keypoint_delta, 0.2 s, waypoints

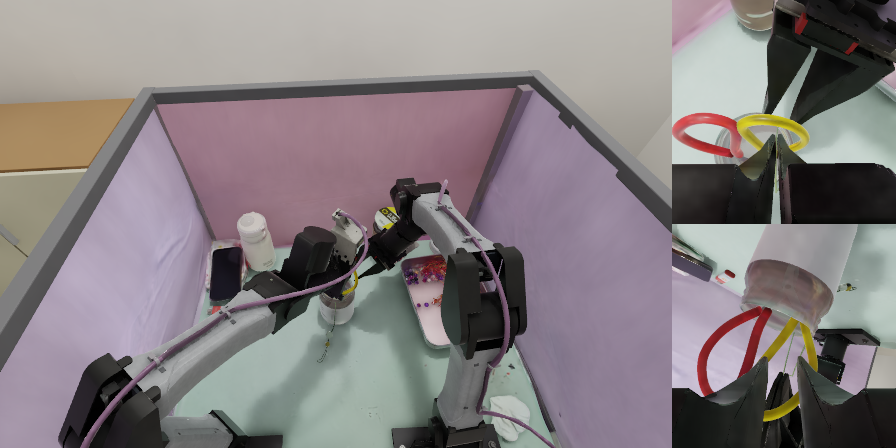R 40 641 434, -56 82 -6, 58 35 -74, 21. L 16 623 412, 53 54 66, 78 0 -63, 1. Camera 806, -1 74 67, 100 1 0

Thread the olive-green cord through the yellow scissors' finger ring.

R481504521547532476543513482 L499502500496502501504502496
